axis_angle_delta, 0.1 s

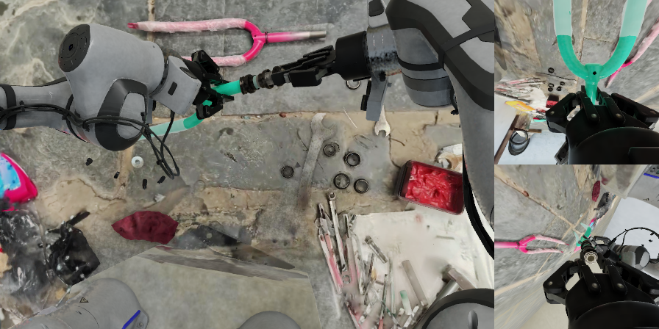R 539 -115 294, -21 87 -45, -64 22 73, 37. L 508 0 222, 12 -47 -87, 97 25 0, 26. Camera 325 -149 993, 5 10 -99, 17 -98 -9

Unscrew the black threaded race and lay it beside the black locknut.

right position: -0.1 -0.3 -0.3; rotation: 0.28 -0.83 0.49 17.1; gripper: 0.0
left position: -0.1 0.2 -0.2; rotation: 0.20 0.71 0.67 0.3; gripper: 0.0
